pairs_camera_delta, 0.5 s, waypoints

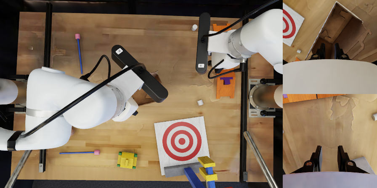R 256 -131 684, -10 4 99, -9 99 -5, 28. L -47 15 592, 17 -2 99, -71 -70 11, 20. Camera 860, 0 -3 -100

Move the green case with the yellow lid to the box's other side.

R: position x=-35 y=-49 z=+21 rotation rx=-8.2 ry=-1.5 rz=+52.4 grip=+1 | L: position x=-13 y=+134 z=+5 rotation rx=-7.8 ry=-3.5 rz=-51.7 grip=+1
